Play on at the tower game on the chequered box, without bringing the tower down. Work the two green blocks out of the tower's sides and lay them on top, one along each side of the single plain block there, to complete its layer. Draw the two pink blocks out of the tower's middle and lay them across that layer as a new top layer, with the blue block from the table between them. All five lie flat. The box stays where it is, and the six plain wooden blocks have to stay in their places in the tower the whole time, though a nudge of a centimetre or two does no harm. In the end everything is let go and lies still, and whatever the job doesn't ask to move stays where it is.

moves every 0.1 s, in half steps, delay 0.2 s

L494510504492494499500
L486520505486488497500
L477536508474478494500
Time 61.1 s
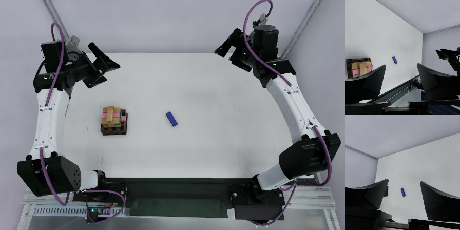C561 R544660400475545585584554496092 L439661385545548575569428505092

L469544510467470492500
L459554507459458491500
L449558506452450493500
L440556500448440494484
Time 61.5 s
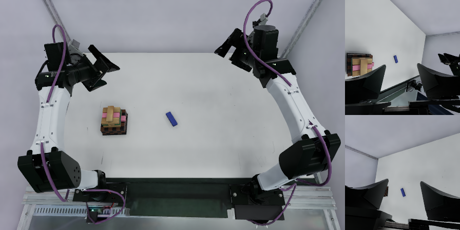C561 R544660400475545585584554496092 L437667386540557572567428519092

L434554495446434494484
L431554485448430498466
L427554477448428500476
L426558467446426504461
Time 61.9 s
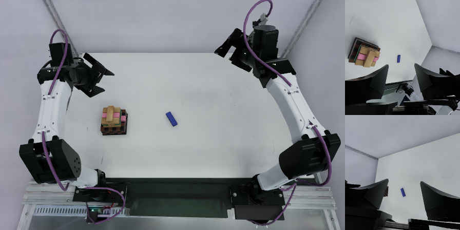C561 R544660400475545585584554496092 L430678386524574563556437553073

L425560460445426508476
L427566455443430512464
L429572451441432514479
L435570451445440516475
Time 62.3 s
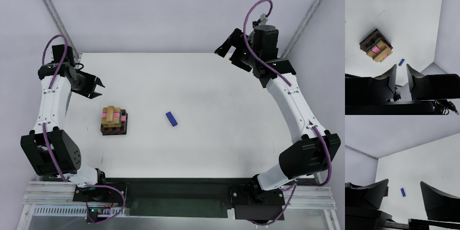C561 R544660400475545585584554496092 L421688382505589545535456583028

L439568451447446516488
L447554454455456517495
L453544458461464515500
L462528467471472514500
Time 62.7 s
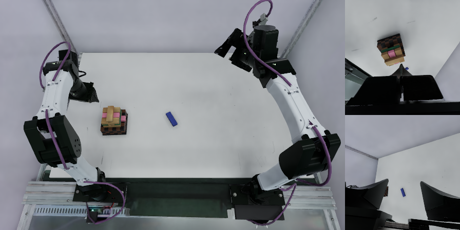C561 R544660400475545585584554496092 L413701377491598518514483598000

L470516474477478512500
L477504482485484511500
L481496487489490509500
L485492489493492508500
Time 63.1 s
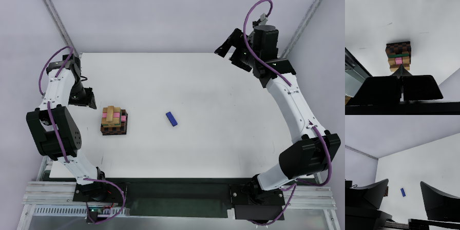C561 R544660400475545585584554496092 L409707373486599503503497600000

L487490491496494506500
L489490491496494504500
L489490491496496504500
L491492491496496504500
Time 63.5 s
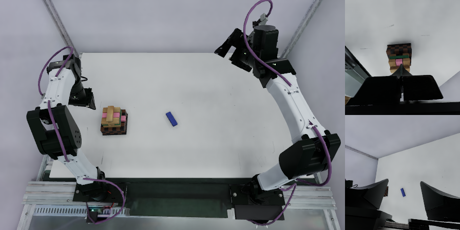C561 R544660400475545585584554496092 L408708373484599502501498600000

L492496493
L496500494
hold
hold
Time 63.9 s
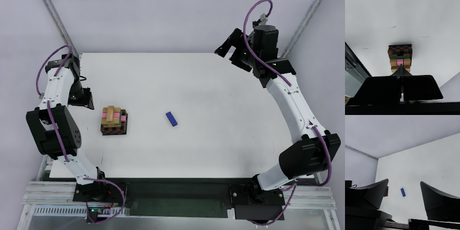C561 R544660400475545585584554496092 L407707372482598500499500600000

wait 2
L508512503
L512524501
L516538499
L516548495502500500500
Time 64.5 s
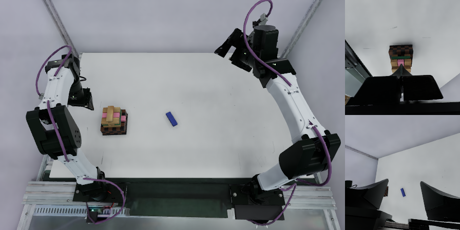C561 R544660400475545585584554496092 L407707371482598499499501600000

L518546495
L516530501
L516520505506502502500
L516518503506502502500
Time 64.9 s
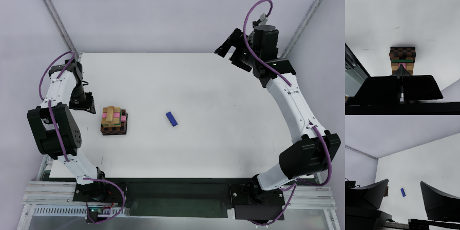C561 R544660400475545585584554496092 L407713370482598497497503600000

L516522499
L516524497
L516522497
L514520497
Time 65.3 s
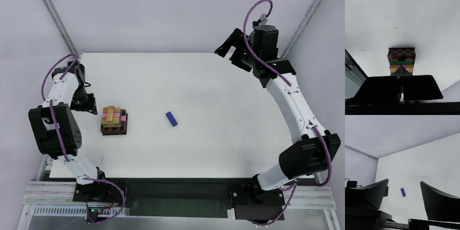C561 R544660400475545585584554496092 L408715371482598498496502600000

L514514497
L512510499
L512506499
L512506497
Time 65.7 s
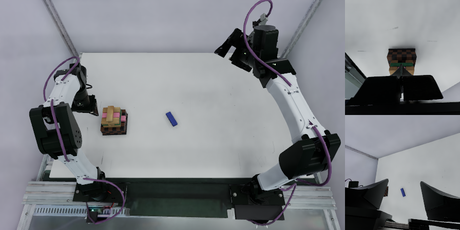C561 R544660400475545585584554496092 L409717370482598498496501600000

L512506495
L512506495
L510502495
L506496500
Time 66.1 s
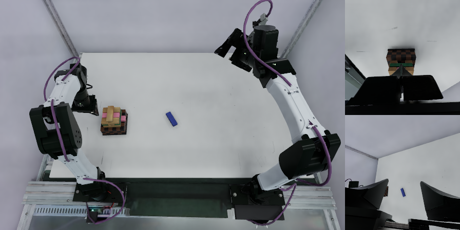C561 R544660400475545585584554496092 L409718370481598498496501600000

L502492502
L500494502
hold
hold
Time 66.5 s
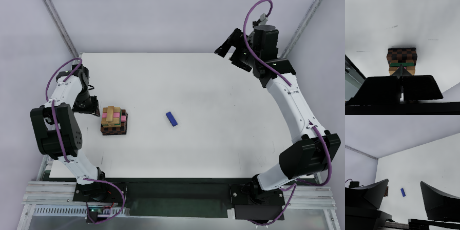C561 R544660400475545585584554496092 L410718370481598499498500600000

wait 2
L508502499500500496500
L518502497499500492500
L526502498499500488500
L532500500501500486500
L534500500501500484500
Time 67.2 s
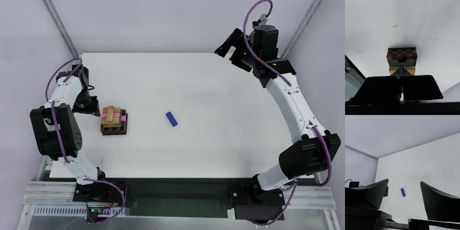C561 R544660400475545585584554496092 L411718370482598500498500600000

L534500498499500484500
L530498500501498486500
L530498502501498486500
L530498502501498486500
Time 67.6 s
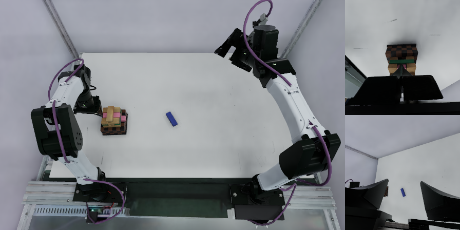C561 R544660400475545585584554496092 L414718370486599500498500600000

L530496502501500486500
L524498500501500488500
L520498499501500490500
L514498499501500492500
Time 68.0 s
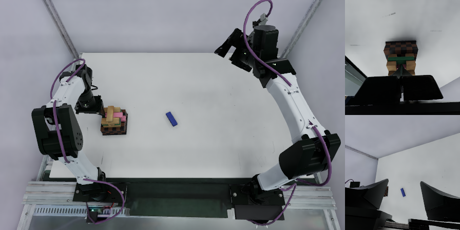C561 R544660400475545585584554496092 L416718371489599500497499600000

L512496501501500492500
L512496501500500494500
L512496501500500494500
L510496501
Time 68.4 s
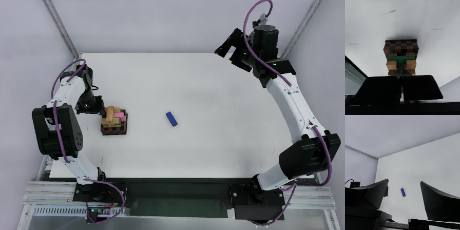C561 R544660400475545585584554496092 L417718370490600500497500600000

L506496500
L504496500
hold
hold
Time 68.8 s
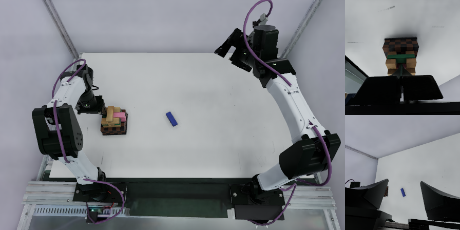C561 R544660400475545585584554496092 L418718371492600501497499600000

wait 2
L490496501
L480492501
L478480502504498502500
L478466502508498505500
L466448500505504514500
L454436497500510524500
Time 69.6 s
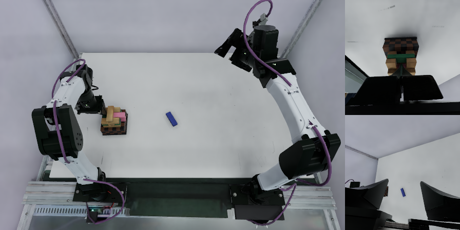C561 R544660400475545585584554496092 L418718371493600501497499600000

L466440494500530524500
L485450487499548520500
L506462478497568516500
L518464479497582512500
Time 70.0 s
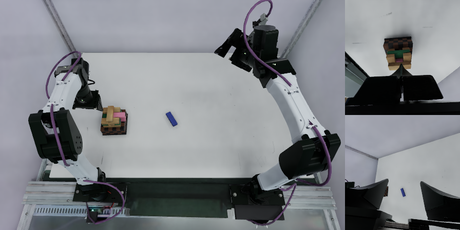C561 R544660400475545585584554496092 L416709372487599506502494600000

L521466485499592512500
L519468487499594512500
L519472489499596512500
L519474491499598512500
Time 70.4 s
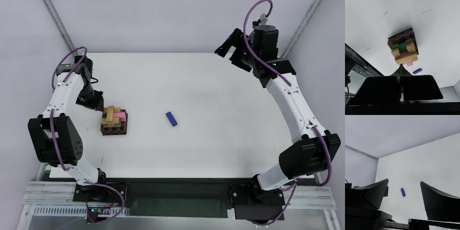C561 R544660400475545585584554496092 L420704368486599510536496593000

L519476491497598512514
L518478495497598510507
L518480497497598510509
L516482499497598510500
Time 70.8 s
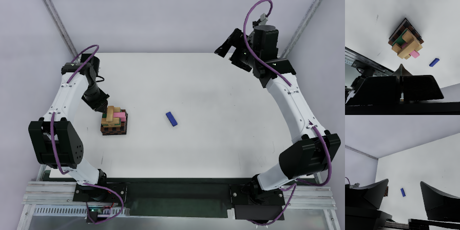C561 R544660400475545585584554496092 L424701366488598514572499569005

L516484501497598510509
L516486505499598510506
L515488509499598510510
L517492511497598510506
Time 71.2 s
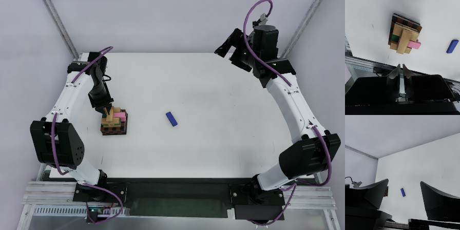C561 R544660400475545585584554496092 L428700364492598516595503532012

L517494515497598510510
L519498519495596510506
L521506520493596510510
L520512522491598509507
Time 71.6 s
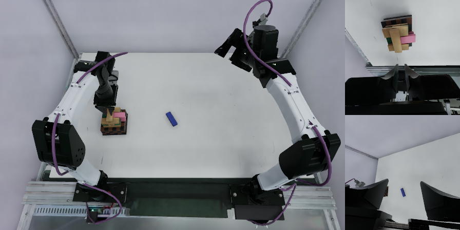C561 R544660400475545585584554496092 L431699363495598517599507488023

L524520524489598509510
L526524526487598509506
L530526530487598509510
L532528530487598507507
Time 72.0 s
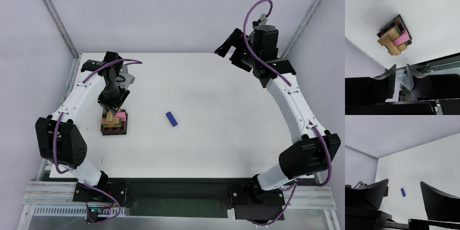C561 R544660400475545585584554496092 L434700363498599515585510447035

L532530530487596507509
L534532529488594505505
L534532529488586505500
L536534527488580503500
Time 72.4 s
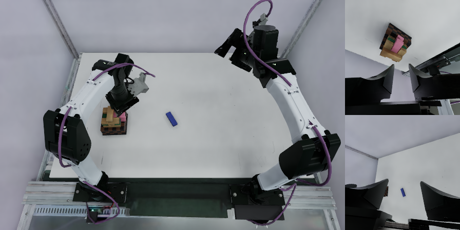C561 R544660400475545585584554496092 L438703365499600509554508416045

L532532524488568503500
L528532522488558501500
L523528520490546499500
L519526515490538499500
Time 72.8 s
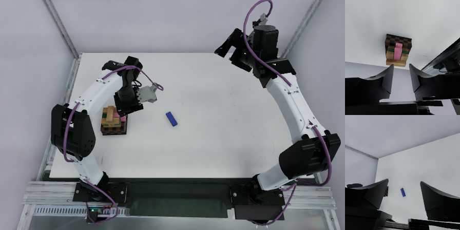C561 R544660400475545585584554496092 L442707367499600504522504403047

L515520513492526499500
L513518511494518500500
L511514511494512498500
L509512511496510498500
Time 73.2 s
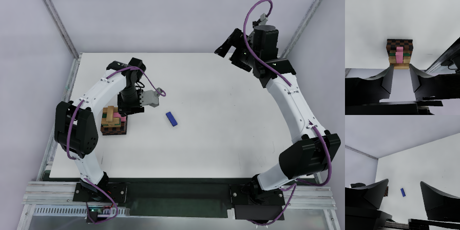C561 R544660400475545585584554496092 L444709368499600501508501400047

L507512511496508498500
L507514511496508498500
L507512509496506498500
L504508504
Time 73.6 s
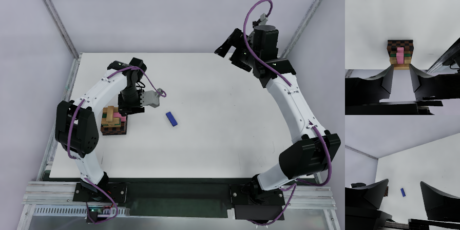C561 R544660400475545585584554496092 L444709369499600500505500400047

L502502502
hold
hold
hold
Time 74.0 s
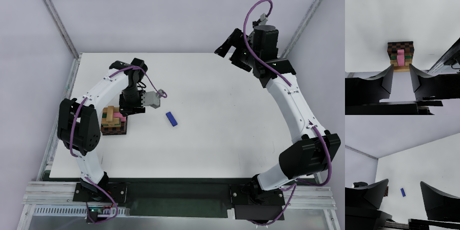C561 R544660400475545585584554496092 L445711369499600498502498400047

L504514502
L508532505
L508532503
L506544498498498500500
L505550492
L503544490
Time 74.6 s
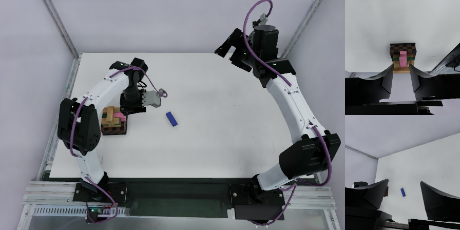C561 R544660400475545585584554496092 L446712371501600501502501400047

L495538490496496500500
L487530491
L487524491
L481520491
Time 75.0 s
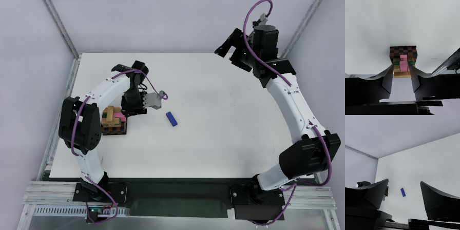C561 R544660400475545585584554496092 L446716371501600500502500400047

L477516490
L477516488
L475514488
L475512490
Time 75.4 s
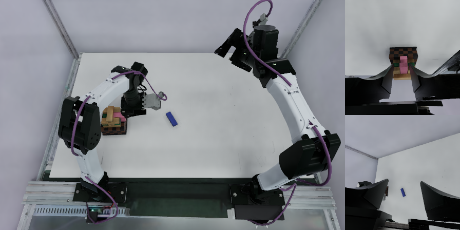C561 R544660400475545585584554496092 L445718371502600500503500400047

L477510490
L481506489
L489504489
L491502489
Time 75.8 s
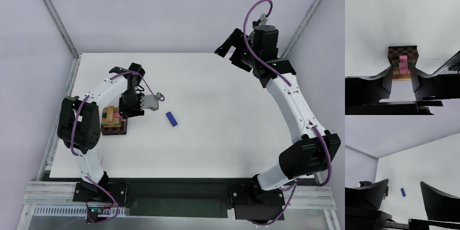C561 R544660400475545585584554496092 L443719371501600499503499400047

L491502489
L491502487
L491500489
L492496495
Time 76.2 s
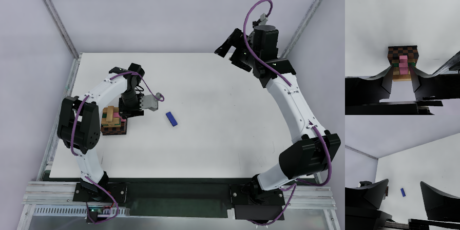C561 R544660400475545585584554496092 L443720370501600499503498400047

L496494500
hold
hold
hold
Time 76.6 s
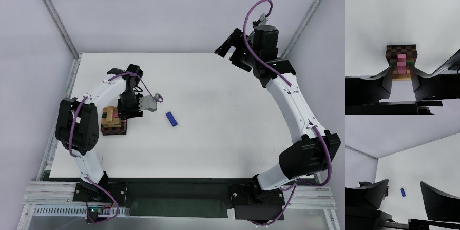C561 R544660400475545585584554496092 L442719370501600499504499400047

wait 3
L500500500500500502495
L500500500500500502495
L500500500500500502495
L500500500500500502495
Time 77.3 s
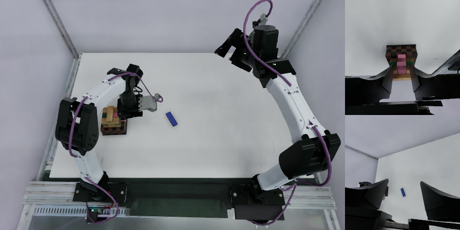C561 R544660400475545585584554496092 L442719370501600499504499400044

L500500500500500502495
L500500500500500502495
L498500502500498502495
L498500502500498502495
